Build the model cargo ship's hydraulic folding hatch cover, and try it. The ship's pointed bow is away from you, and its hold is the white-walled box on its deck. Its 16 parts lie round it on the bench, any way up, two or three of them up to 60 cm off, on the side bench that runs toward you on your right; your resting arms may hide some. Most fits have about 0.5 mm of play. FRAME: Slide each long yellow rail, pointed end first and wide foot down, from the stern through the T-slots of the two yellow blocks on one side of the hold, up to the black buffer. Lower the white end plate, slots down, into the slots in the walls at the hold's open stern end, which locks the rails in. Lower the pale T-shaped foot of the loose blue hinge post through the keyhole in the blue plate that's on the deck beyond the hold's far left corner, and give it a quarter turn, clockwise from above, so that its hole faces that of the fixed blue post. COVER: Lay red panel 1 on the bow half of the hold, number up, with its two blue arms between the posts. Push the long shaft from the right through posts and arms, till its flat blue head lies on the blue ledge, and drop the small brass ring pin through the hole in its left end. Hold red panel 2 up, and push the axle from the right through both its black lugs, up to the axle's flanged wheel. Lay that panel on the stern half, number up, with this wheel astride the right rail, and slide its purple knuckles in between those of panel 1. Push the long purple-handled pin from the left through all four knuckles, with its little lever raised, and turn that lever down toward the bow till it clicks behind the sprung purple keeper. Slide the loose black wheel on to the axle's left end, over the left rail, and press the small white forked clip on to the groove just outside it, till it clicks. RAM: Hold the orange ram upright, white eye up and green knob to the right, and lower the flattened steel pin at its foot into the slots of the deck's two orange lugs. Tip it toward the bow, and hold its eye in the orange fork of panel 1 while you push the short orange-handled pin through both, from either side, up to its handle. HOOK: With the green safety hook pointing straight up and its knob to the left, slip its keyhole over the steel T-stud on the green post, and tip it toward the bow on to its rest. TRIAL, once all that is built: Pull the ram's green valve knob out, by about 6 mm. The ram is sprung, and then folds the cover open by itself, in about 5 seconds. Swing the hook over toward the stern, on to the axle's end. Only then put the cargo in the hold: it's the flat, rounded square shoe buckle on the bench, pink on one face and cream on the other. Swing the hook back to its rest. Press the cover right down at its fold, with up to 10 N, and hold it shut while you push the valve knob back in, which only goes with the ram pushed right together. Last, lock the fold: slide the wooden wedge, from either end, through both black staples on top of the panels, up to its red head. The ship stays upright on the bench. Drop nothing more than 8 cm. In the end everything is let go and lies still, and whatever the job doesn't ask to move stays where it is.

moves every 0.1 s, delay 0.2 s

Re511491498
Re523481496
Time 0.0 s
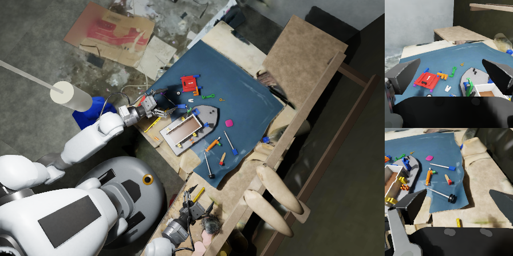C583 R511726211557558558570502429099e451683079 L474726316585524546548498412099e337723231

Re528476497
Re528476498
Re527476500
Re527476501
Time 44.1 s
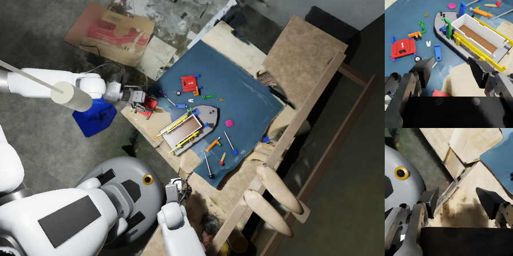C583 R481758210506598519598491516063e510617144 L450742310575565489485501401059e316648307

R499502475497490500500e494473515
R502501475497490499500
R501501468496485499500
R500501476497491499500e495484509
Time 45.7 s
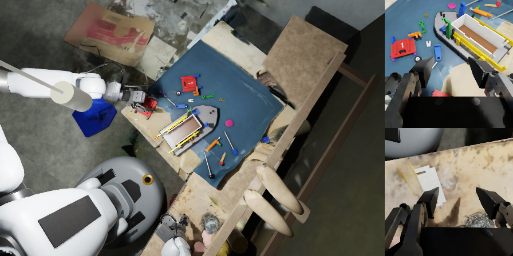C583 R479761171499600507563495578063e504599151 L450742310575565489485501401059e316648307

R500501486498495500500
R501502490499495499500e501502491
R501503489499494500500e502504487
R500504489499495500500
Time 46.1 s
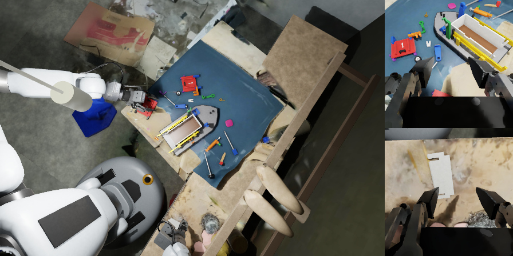C583 R479762164499600504553497585063e505600150 L450742310575565489485501401059e316648307

R502503492499496499500
R501503492499497499500
R502502493499496499500e501504487
R502502492499496500500e501504483
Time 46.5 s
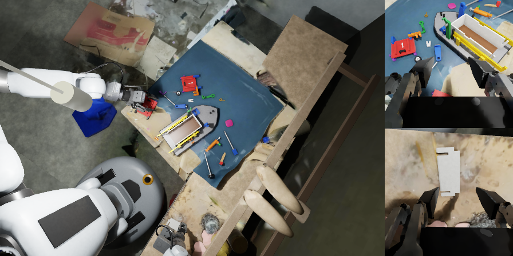C583 R478763160498600502547499588063e505601147 L450742310575565489485501401059e316648307

R502502495500497500500
R503502497
R502501499
R503500501
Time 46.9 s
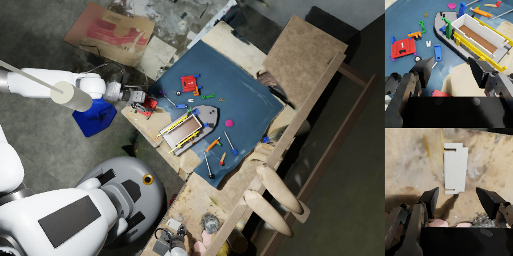C583 R477764157498600501543500590063e506602145 L450742310575565489485501401059e316648307

R503500501
R503500501
R503500501
R503500501
R502500501
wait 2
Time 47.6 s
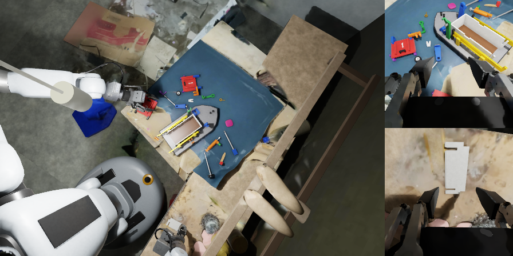C583 R478764157498600501543500590063e506602145 L450742310575565489485501401059e316648307

R501503500
R501506500
R500506499
R499506499e503509484
R499507499e503511480
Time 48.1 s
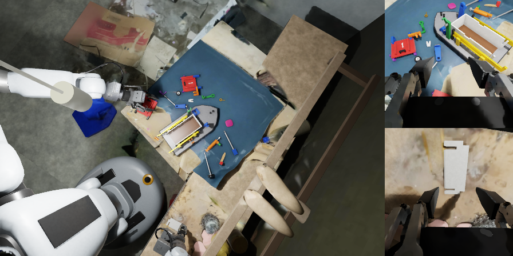C583 R478766158498600501543499590063e506604144 L450742310575565489485501401059e316648307

R499505500
R499505500
R499507499500501500500
R499506498e502509488
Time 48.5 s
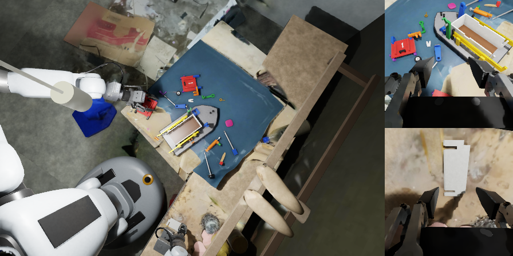C583 R478768158498600502543499590063e507607140 L450742310575565489485501401059e316648307

R500506499e501509486
R499507500
R499506499
R500506499
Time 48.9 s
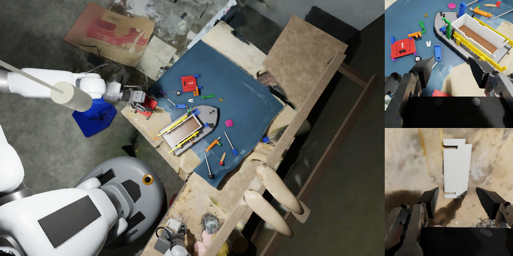C583 R478770158499600502544499590063e508610137 L450742310575565489485501401059e316648307

R500507500
R500505500e501508490
R500506499e501508489
R500507499
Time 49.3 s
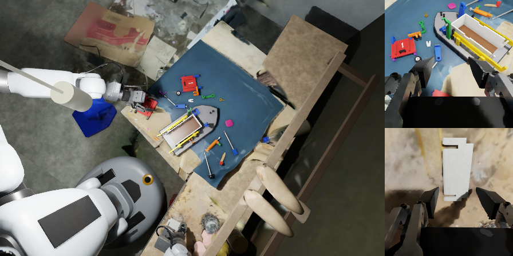C583 R478772158499600502543499590063e509613137 L450742310575565489485501401059e316648307

R500506499
R499503499500500500460
R500500500500500500460
R500500500500500500460
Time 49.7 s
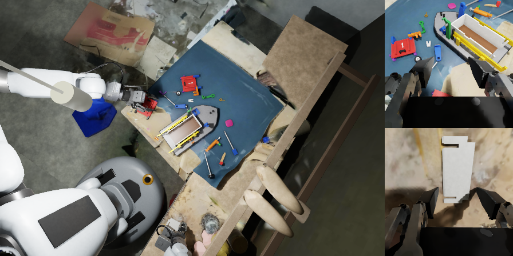C583 R478774157498600501544500590055e509615135 L450742310575565489485501401059e316648307

R500498500500500500460
R499498499500500500460
R498498499500500500460
R497500499
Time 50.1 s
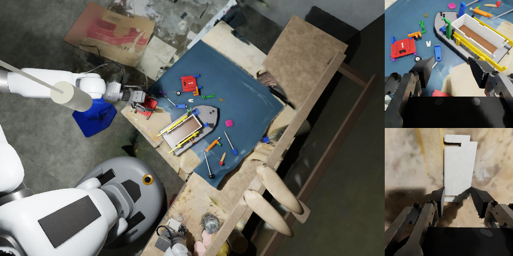C583 R478773157499600501544499590043e509614135 L450742310575565489485501401059e316648307

hold
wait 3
R499486505501499500490 L504492489495501502500
R500473509503499499490 L509483479489502504500
R500473521505497498490 L516478474488503503460
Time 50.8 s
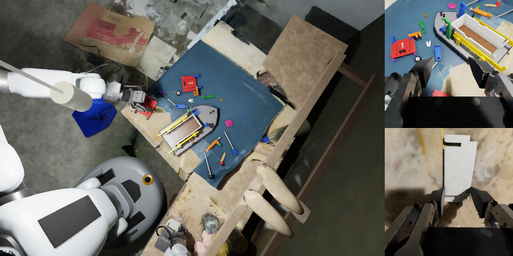C583 R478771157499600501543499590043e508612134 L449742309574566487485497401059e316648307

R499480529506496497490 L516483474489503503460
R501484533507496497490e496493495 L515486474490503503469
R501485533508496497490e497494494 L516486474490502503488
R501485534508496497490 L516487474490502503500
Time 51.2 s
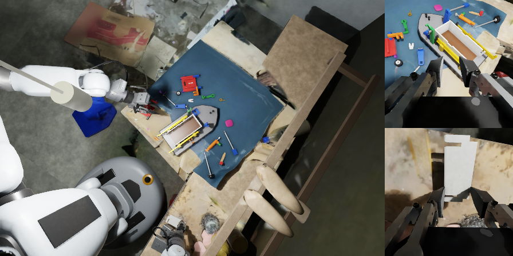C583 R479762168503599510539490592043e506605133 L455735298569567473482480404020e320650309

R500485533507496497490 L515488475490502503500
R501485534507496496490 L515488476490502504500
R501486535507496496490 L516488475489502504500
R500486534507496497490 L516488475490502503500
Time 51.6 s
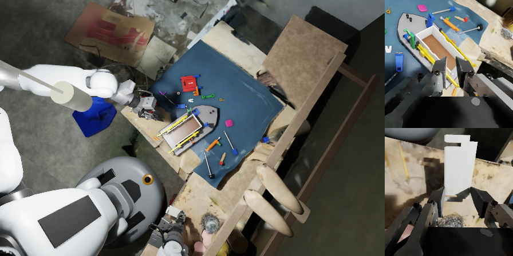C583 R479756181507598521533478592043e505603133 L460731287565566462482464408018e326654312

R500486534507496497490 L515489476490502503500
R501486534507496497490 L516489475489502504500
R501487534507496497490e500494517 L516490476490502504500
R501487533507496496490e500494520 L516492478491502503500
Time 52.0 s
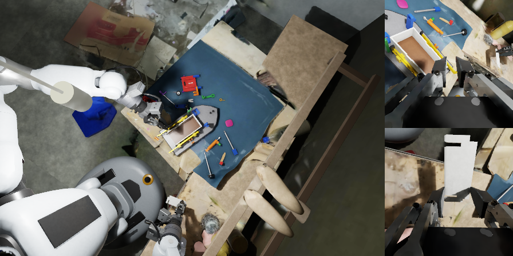C583 R480751195510595531527467591043e505603135 L466726275560562449482448416018e334658314

R500487533507495496490 L515495479491501503500e524498507
R499487532507496497490 L515497479491501503500e525494507
R501487533507496497490 L508500490496501502500
R501487534507496497490e499495521 L503500498
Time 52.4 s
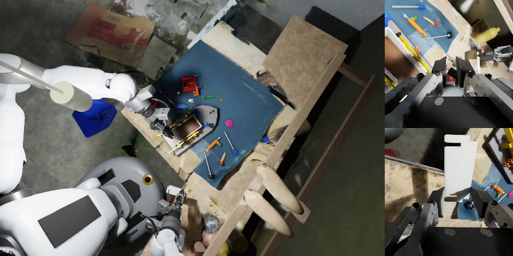C583 R480745209513590541520457588043e505601142 L472723265556557439483436425018e342659316

R503488534507496496490e498494524
R502488534507495496490 Le505486504
R503488534507496496490 Le506483505
R503488534507497496490
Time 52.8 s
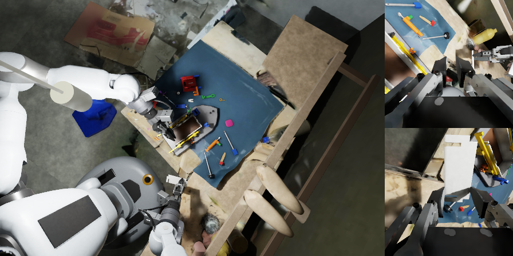C583 R481740223514585551512447584043e505600148 L473723265555556439483436425018e345658317

R502488534507496497490e497496523
R502488534507496497490e495493526
R504488534507496496490 Le504488503
R504488534507496496490 Le505486503
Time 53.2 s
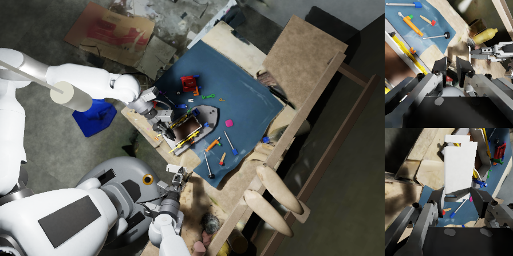C583 R481735237515578561505438578043e505600154 L473723265555557439483436425018e346653318

R503489533506496496490
R503490529506497497490e495497522
R502493522505498498490e494495521
R503496516503498498490 Le505489502
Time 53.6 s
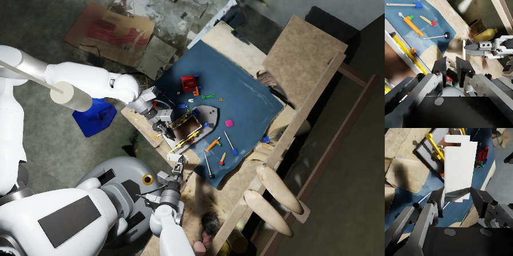C583 R482730250515571569498431572043e504600161 L472723265555557439483436425017e347650319

R503498515502498498490 Le506487503
R501498514502498498490
R501498512502499499490
R501498509502499499490e495497513
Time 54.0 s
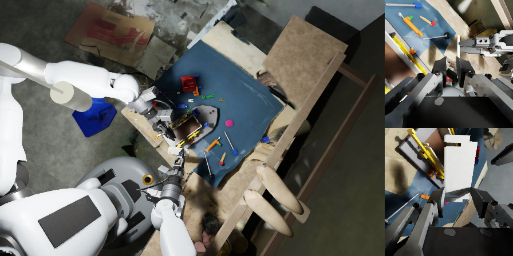C583 R482728256515568572494428569043e502599167 L473723265555557439483436425017e348647319

R501499508e494496514 Le505491502
R502500507501499499490 Le506489502
R503498508
R501499507502499499490
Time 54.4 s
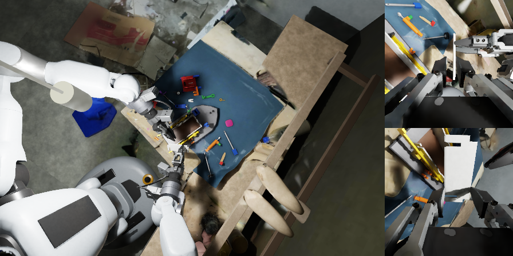C583 R483728259515566573493427568043e501599170 L473723265555557439483436425017e349646319

R500500504
Re498499505 Le503496501
Re497497504 Le503496501
hold
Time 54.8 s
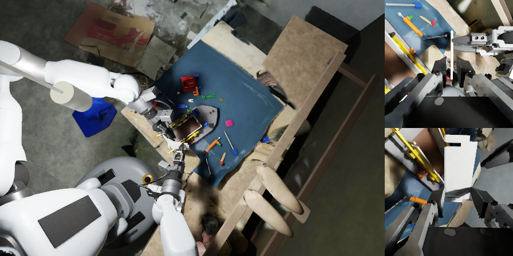C583 R483727261515565575492425566043e501600171 L473723265555557439483436425017e349644320

hold
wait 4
L503504496500501501500
L506507493501501502500
L505507494
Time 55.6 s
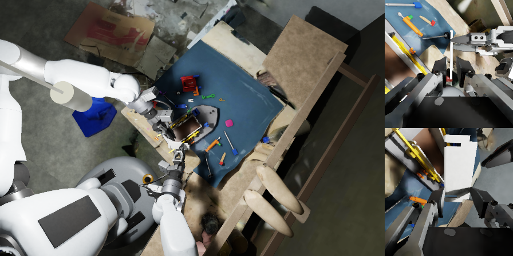C583 R483727261515565575491426566043e501599172 L473723264555557438483436425017e351644320

L503507497
L503507497501500501500e511492501
L503507497e513491501
L504506498
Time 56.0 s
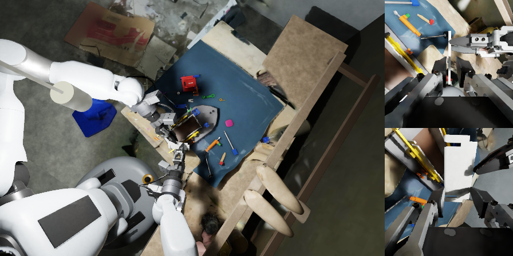C583 R483727261515565575491426566043e501599172 L475726261553558438483436425017e355643320

L504506499
L504506498
L502505500500500501483
L500503501500500501483e504496500
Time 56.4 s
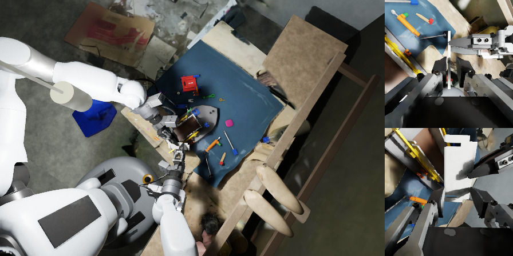C583 R483727261515565575491426566043e501599172 L477727260553558439483437425017e358642320

L499502502500500500491
hold
hold
hold
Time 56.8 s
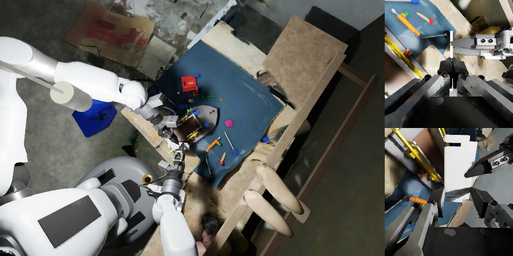C583 R483727261515565575491425566043e501599172 L477728260553558439483436425004e359641320

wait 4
R500500500500500500514
R500500500500500500513
R500500500500500500510
hold
hold
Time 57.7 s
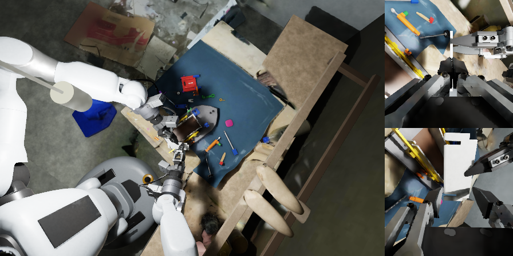C583 R483727261515565575491426566054e501599172 L476728260553559438483436425004e359641320

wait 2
R498493493
R496487485
R494485481
R493484480
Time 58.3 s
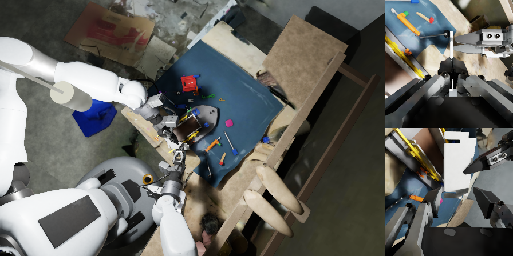C583 R483725259516565575491425566054e500597170 L476728260553559438483436425004e359641320

R495490488e493486496
R496497496e495493503
R497501499
R498500500
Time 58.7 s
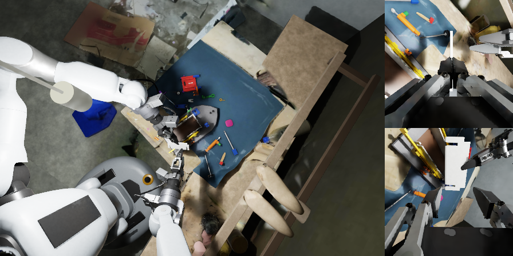C583 R482721254516565575491425566054e499592166 L476728260553559438483436425004e359641320

R498500500
R498500500
R498500500
R498500500
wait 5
R501499497500505507500 L496502503505505499497
R503499494501509513500 L492504506510510497497
R506501495502511514507 L492507507512513496497
R507506495502511515506e508509483 L492512506512513496497
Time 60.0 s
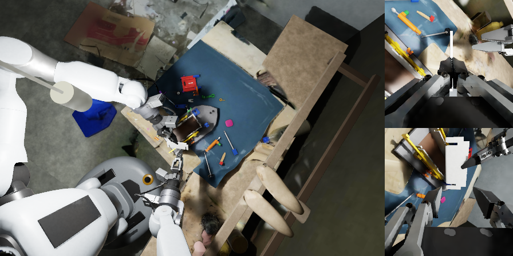C583 R481721253514566574503425566054e500593163 L475729261550562439476443422004e360640320

R506508496502511515500e508511484 L493514505511513496497
R509509495502511514500 L493515505511513497497e512489500
R507509495502510515500 L493515506512512497497e512489500
R508509495501511515500 L493515506512512496497
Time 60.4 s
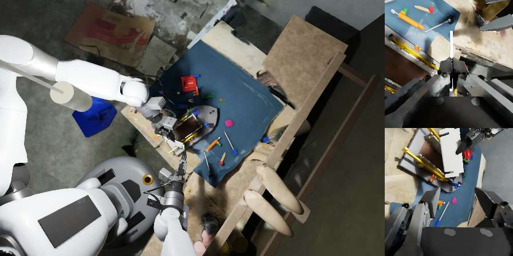C583 R484723251511566574530427561059e503596155 L471735264542570442458458420004e362638321

R509509496501511514500 L492515504512513496497
R507509497502510514500 L492515503512514497497
R507510496502511515500 L493514503511513497497
R508510496502511515500 L493515503511513496497
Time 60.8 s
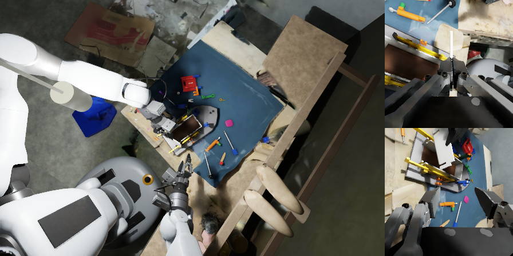C583 R486727249507567574554435553059e506602147 L468742268536578448441476423004e366635320

R508510497502511515500 L492516503512513496497
R508510496501511514500 L493515502512513497497
R507510496501510514500 L495515502512513497497
R507510497502510515500 L496516502512513496497
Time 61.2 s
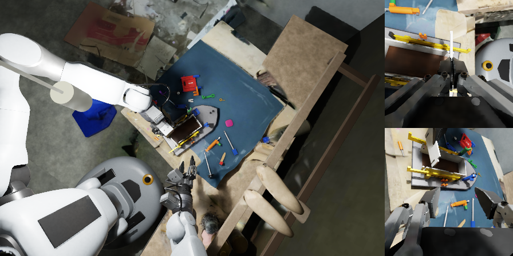C583 R489730247504566575575448542059e508609140 L465749270531584456427492432004e370634320

R508510496502511515500 L497510501507508498497e504502500
R508510496502511514500 L499502499
R507510497501511515500
R506511497501511515500
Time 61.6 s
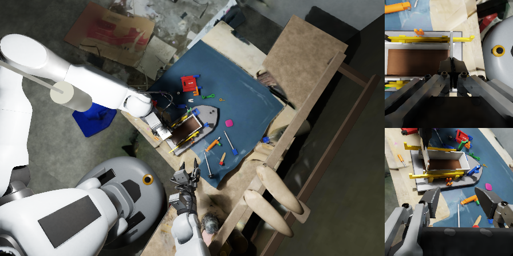C583 R491734246501565576590466528059e509614134 L465753271530587461419501441004e372633320

R505506499501506508500
R504507498501505507500
R504506499501507509500
R505508497501507509500
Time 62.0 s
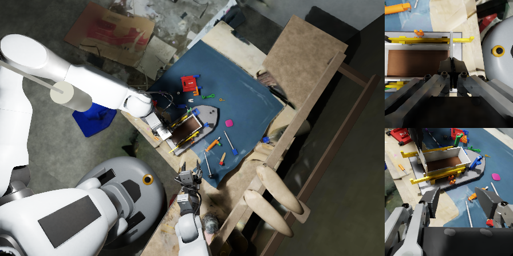C583 R492737245499564577597481517059e509619131 L465753271529587461419501441004e372634320

R503507499501506509500
R503509499501507510500
R503508501501507510500
R503505500500504505500
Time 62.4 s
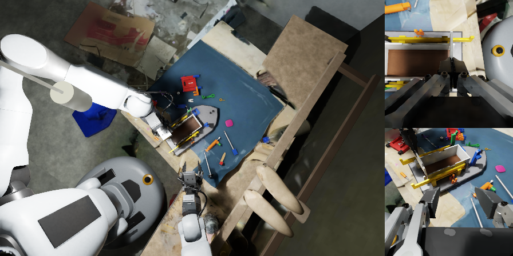C583 R493740245498562578600495507059e510623129 L465753271529588462419501441004e372634320

R503501500
hold
hold
hold
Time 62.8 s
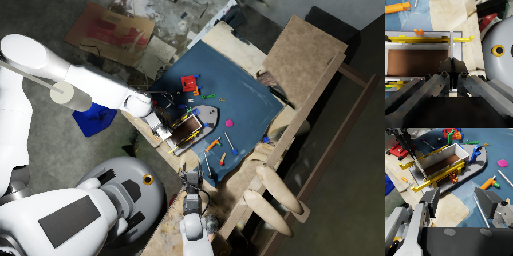C583 R494741245498562578600499503059e510624129 L465753271529588462419501441004e372634320

L500503499
L500506499499500499497
L501506499
L501503501
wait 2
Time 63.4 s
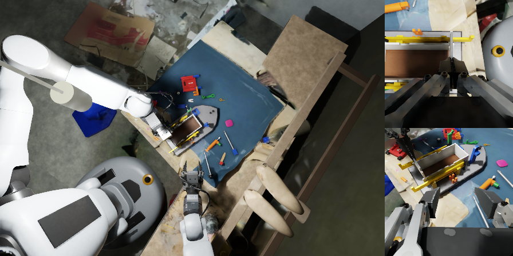C583 R494741245498562578600499503059e510624128 L465755271530587461419501441004e372635320

hold
L500502500
L500503500
L499503499
L500503499
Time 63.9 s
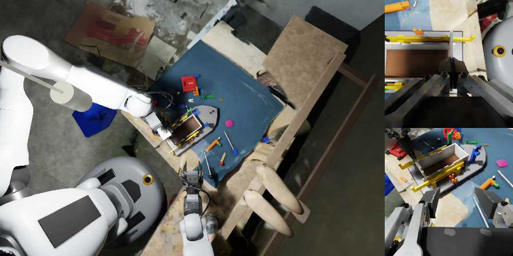C583 R494741245498562578600499503059e510624128 L465755271530587461419501441004e373635320

L500503500
L500503500
L500503500
L500503499
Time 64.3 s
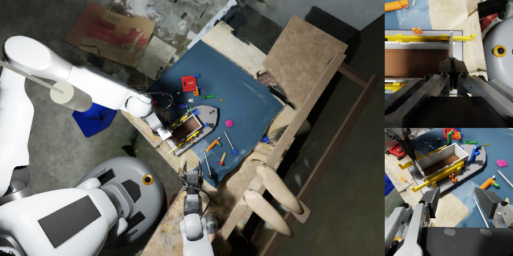C583 R494741245498562578600499503059e510624128 L465756271530587461419501441004e373636320

L500502500
hold
hold
hold
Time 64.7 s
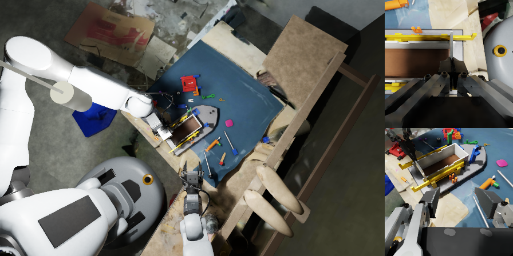C583 R494741245498562578600499503059e510624128 L465757271530587461419501441004e373636320

L500504500
L500507500
L499507500
L500506500
L500506500
L500505500
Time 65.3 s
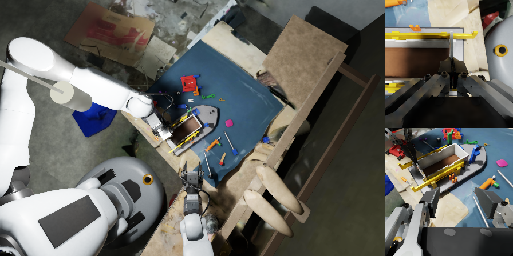C583 R494741245498562578600499503059e510624128 L465759271530587461419501441004e374637320

L500503500
L500503500
L500503500
L500504500
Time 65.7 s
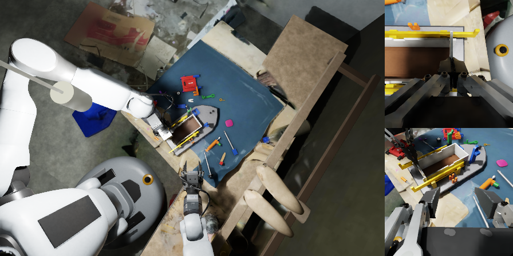C583 R494741245498562578600499503059e510624128 L465761271530587461419501441004e375638320

L500505500
L499507500
L499506500
L500506500
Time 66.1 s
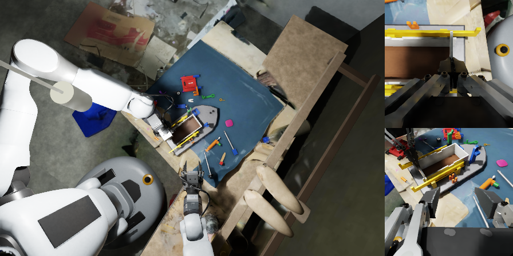C583 R494741245498562578600499503059e510624128 L465763271530587461419501441004e375639319

L500507501
L499507501
L499506500
L499506500
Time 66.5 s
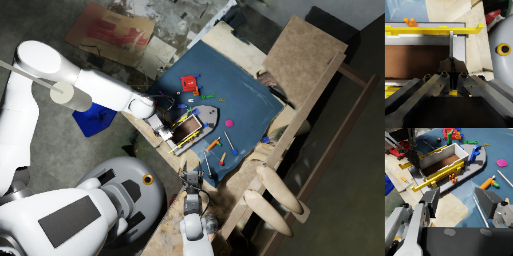C583 R494741245498562578600499503059e510624128 L465765271530587461419501441004e376640319

L500504501
hold
hold
L500500500
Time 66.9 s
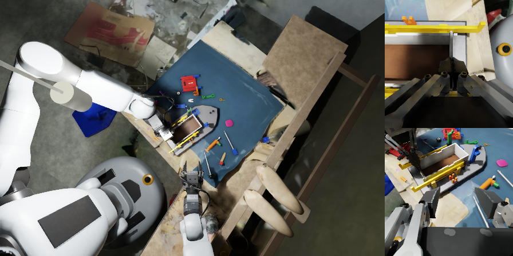C583 R494741245498562578600499503059e510624128 L465766271530587461419501441004e377641319

hold
hold
hold
L500500500500500500514
L500500500500500500507
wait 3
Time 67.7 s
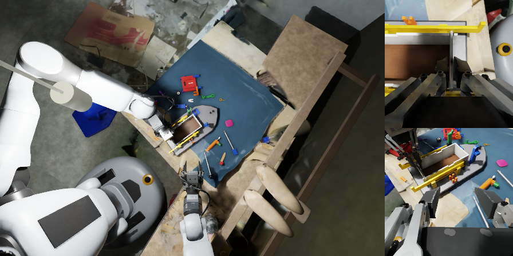C583 R494741245498562578600499503059e510624128 L465766271530587461419501441011e376640319

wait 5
L496489505
L492478510
L495472517500494500530
L497472519499488500530
L502481526499484500521
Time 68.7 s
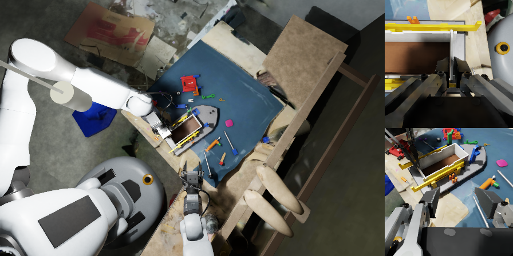C583 R494741245498562578600499503059e510624128 L463760275531587462421501438019e371638320

L506491532499483499505
L504497522500490499500e485506501
L503502524500489500500e488509500
L505503530499485501500
